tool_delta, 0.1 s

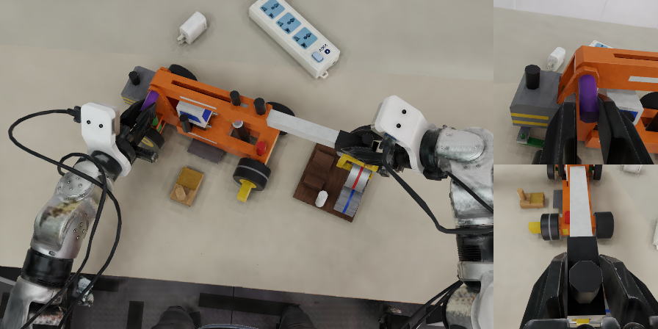R 149 761 286, -74 60 32, 39 -1 92, 23. L -149 807 363, 43 24 87, 90 -22 -38, 14. Camera 935, 0 95 32, 100 0 0

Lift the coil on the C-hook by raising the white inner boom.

R503500499500498500484 L500500500500500500486
